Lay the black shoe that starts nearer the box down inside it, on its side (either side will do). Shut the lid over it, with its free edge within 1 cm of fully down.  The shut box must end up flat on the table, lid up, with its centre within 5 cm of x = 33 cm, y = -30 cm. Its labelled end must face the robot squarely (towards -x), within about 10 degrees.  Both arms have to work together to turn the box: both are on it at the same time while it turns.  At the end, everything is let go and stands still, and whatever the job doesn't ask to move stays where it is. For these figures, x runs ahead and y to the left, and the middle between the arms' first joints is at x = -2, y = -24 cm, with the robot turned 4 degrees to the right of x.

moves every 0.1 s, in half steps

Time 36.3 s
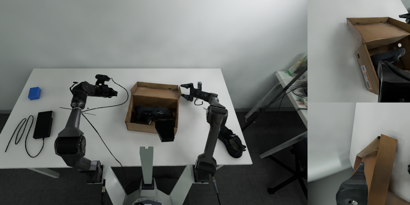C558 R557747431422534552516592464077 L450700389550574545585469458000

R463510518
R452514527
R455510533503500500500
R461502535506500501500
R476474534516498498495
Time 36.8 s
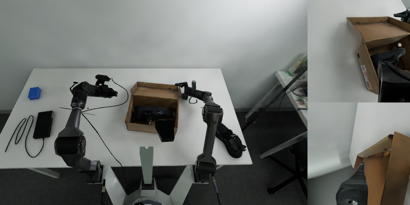C558 R547748436420532551517593467076 L450700389550574545585468458000

R487448533526498495495
R494430525536494487493
R496420518542492483495
R497416510545490480494
R496412505547488479500
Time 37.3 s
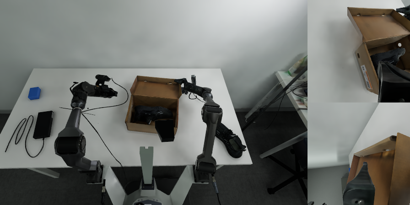C558 R546739440420528553525596487067 L450700389550574545585468458000

R496414498547488476500
R495418494546488474500
R496422488546488472500
R496428485546488472500
R494434482545488470500
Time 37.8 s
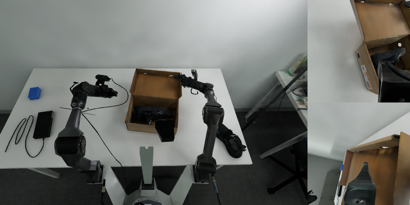C558 R544724440420524555542588521065 L450700389550574545585468458000

R494438479544488471500
R493440475542490470495
R494440472542490470495
R493440468541490468500
R493442468541490468500
